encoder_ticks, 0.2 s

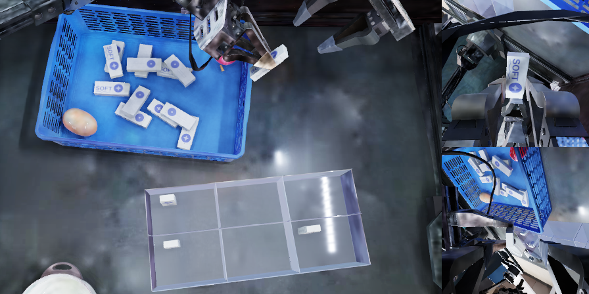R joints -66 9 8 52 77 28, 293 -150 211, -29 70 -65, -41 -71 -58, 49. L joints 42 36 -21 -65 59 50, 267 -91 184, -33 -81 -48, 82 0 -57, 19. Camera 1 0 729, 24 -4 -97, -1 -100 4
1295,2153,2144,2634,2922,2364,49,2531,2462,1805,1307,2723,2618,19

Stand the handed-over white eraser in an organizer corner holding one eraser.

1296,2156,2151,2636,2918,2358,48,2527,2466,1807,1302,2723,2619,0
